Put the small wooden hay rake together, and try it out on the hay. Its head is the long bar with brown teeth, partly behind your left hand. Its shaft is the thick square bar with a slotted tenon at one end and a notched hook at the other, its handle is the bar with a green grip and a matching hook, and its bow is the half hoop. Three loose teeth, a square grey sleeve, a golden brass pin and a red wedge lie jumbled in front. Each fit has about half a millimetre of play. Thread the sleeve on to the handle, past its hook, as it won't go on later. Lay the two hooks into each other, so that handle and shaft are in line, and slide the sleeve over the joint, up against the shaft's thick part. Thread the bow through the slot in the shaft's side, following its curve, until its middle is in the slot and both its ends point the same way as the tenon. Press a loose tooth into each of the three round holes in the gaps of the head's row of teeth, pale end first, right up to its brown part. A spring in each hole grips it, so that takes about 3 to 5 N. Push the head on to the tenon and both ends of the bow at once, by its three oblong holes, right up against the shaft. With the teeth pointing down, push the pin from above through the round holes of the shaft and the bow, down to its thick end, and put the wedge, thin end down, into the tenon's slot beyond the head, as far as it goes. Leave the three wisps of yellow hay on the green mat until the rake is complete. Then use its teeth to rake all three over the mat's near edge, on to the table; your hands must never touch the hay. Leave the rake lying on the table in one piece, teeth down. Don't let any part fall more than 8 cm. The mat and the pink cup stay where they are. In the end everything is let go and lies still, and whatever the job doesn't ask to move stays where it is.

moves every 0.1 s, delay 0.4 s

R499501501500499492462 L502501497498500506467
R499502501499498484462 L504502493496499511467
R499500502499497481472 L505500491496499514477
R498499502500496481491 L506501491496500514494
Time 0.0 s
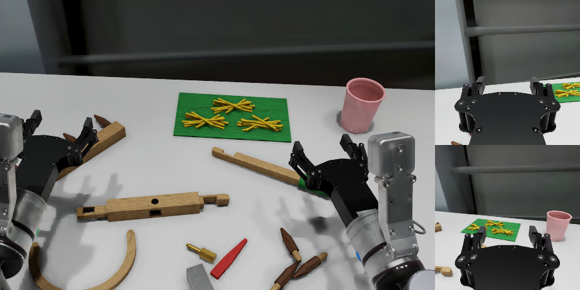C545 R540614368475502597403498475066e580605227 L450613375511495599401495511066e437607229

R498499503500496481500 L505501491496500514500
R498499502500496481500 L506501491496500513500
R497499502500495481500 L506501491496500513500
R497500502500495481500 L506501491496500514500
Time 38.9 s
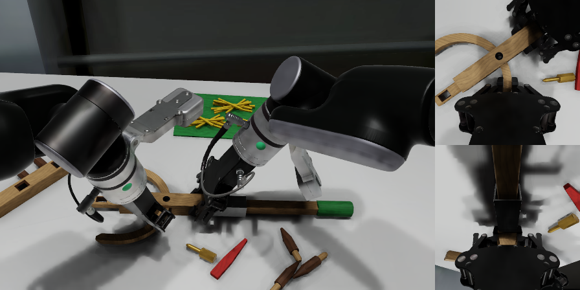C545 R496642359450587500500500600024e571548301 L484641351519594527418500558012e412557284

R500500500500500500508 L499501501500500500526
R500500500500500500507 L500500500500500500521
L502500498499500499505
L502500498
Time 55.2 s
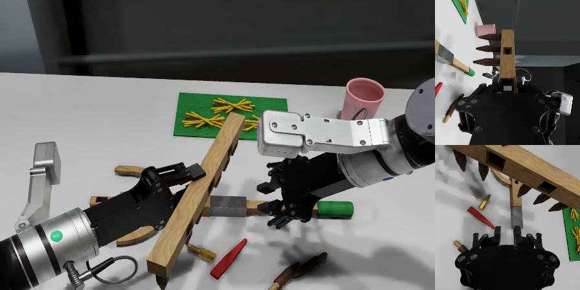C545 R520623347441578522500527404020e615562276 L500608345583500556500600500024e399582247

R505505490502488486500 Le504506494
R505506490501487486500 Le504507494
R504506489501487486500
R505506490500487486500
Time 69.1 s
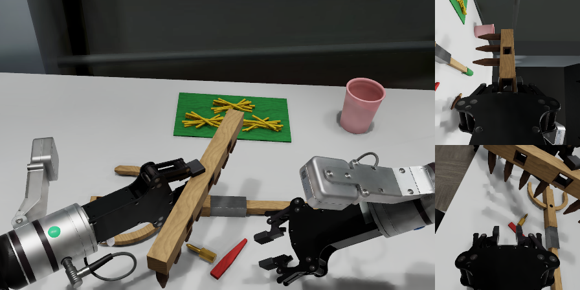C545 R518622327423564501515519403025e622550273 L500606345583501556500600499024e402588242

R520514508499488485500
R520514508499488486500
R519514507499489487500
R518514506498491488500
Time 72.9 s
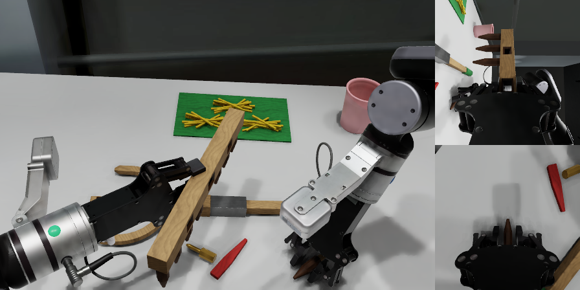C545 R535643333468591473562499421025e599543294 L500606345583500556500600499024e403589241

R500500500500500500489
R500500500500500500489
R500500500500500500489
R500488500501499501490
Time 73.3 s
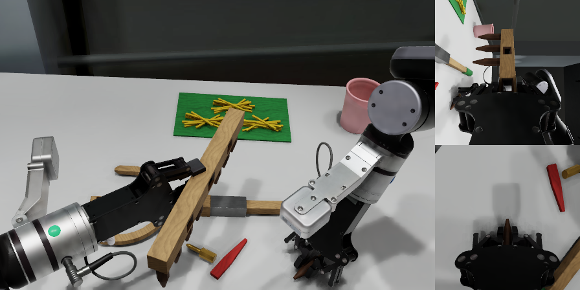C545 R535643333468591473562499421012e599543294 L500606345583500556500600499024e403589241

R499476501501498501490
R497477503505494505490
R493484504509490508490
R494491502510488509490
R492491503511487510490
R493492503511487510490
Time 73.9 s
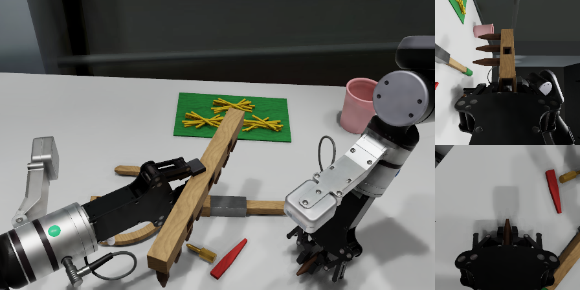C545 R535638333467591474564502423012e601541293 L500606345583500556500600499024e403589241

R493492502511487509490
R493493503511488509490
R493493502511488509490
R494494502512488508490
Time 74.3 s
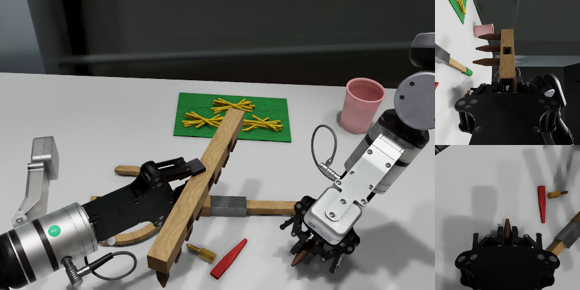C545 R532635334459589481575521437012e605540291 L500606345583500556500600499024e403589241

R493494501512488508490
R492493501512488508490
R493494501513488507490
R493494501513489507490
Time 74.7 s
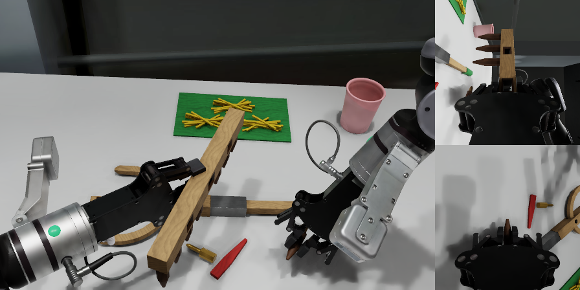C545 R530632336451586487581540457012e608540289 L500606345583500556500600499024e403589241

R493494501513489507490
R493494501514489507490
R492494501514489507490
R492495500514489506490
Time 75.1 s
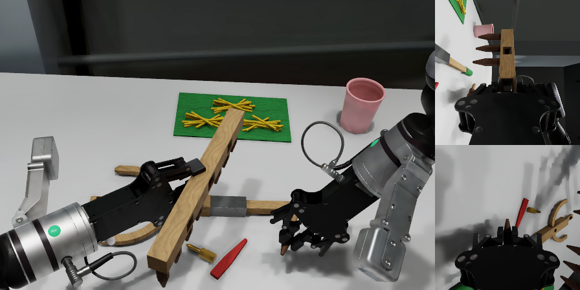C545 R527630337444583494582554481012e612540286 L500606345583500556500600499024e403589241

R493495501514489506490
R493495501514490506490
R494495502515491505490
R493495501516491505490
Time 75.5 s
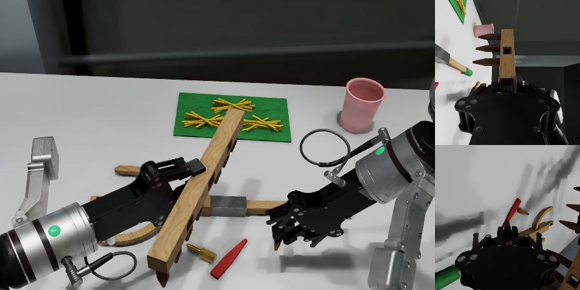C545 R524628337437578501578563506012e615542283 L500606345583500556500600499024e403589241

R493495501516490505490
R493495501515490504490
R494496502515491504490
R494497501516492503490
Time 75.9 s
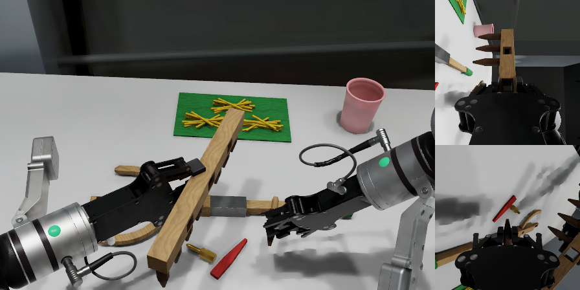C545 R522627338431572508570564531012e617544281 L500606345583500556500600499024e403589241

R494498500516492503490
R493496500517492503490
R494497501517492503490e504508494
R494497500517493502490e503508494
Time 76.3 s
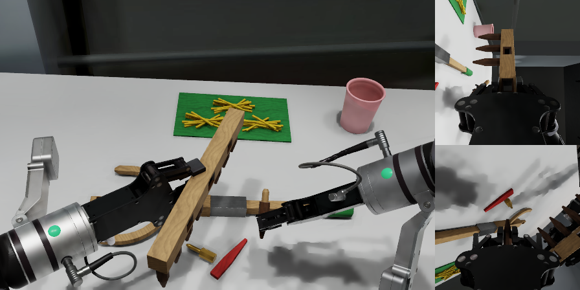C545 R519625340426565514561557555012e618545279 L500606345583500556500600499024e403589241

R493497501517494503490
R493496501517493502490
R494499501517493501490
R494498501517494501490
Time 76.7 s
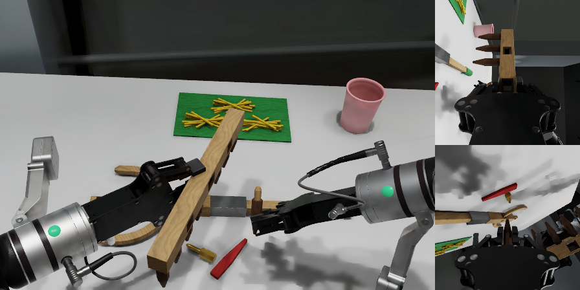C545 R516624340421558521550541576012e619547278 L500606345583500556500600499024e403589241

R494498501517494501490
R492498501517495501490
R491499502516496501490
R491500502509497501490
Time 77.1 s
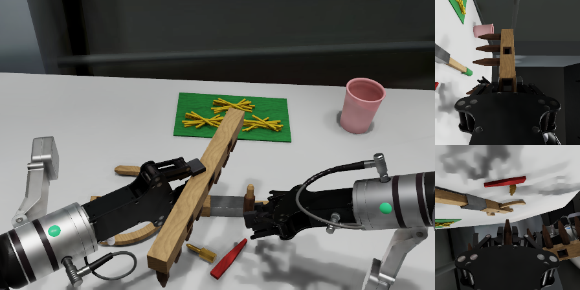C545 R514622341418551527542523588012e620548277 L500606345583500556500600499024e403589241

R493500503
R493499503
R493499503
R493498504501500500490
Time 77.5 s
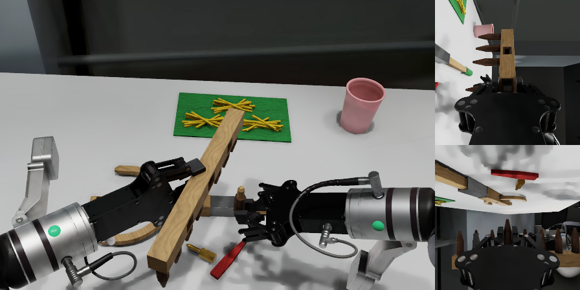C545 R511621342415543531536503593012e619550277 L500606345583500556500600499024e403589241

R494498504
R496498503
R499498502
R500498502
